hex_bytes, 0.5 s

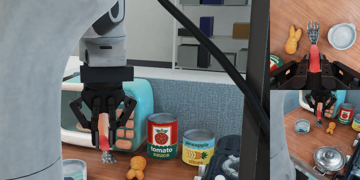R -63 267 671, -1 100 -1, -98 -1 -19, 19. Camera 332, 0 24 97, 100 0 0

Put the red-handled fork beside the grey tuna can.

7FE7FD8E7802801812FFC
